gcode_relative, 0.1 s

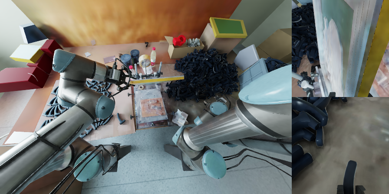R 362 -536 48, 32 -49 -81, -83 -55 0, 19. L 421 100 340, 25 -67 -69, -82 23 -52, 36. Camera 106 29 741, 46 -1 -89, -1 -100 0

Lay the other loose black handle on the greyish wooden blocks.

T1 G91 G1 X-0.5 Y11.4 Z15.8 A0.0 B-0.1 C3.4 S0.0
T2 G91 G1 X0.0 Y0.0 Z0.0 A0.0 B0.0 C0.0 S35.7
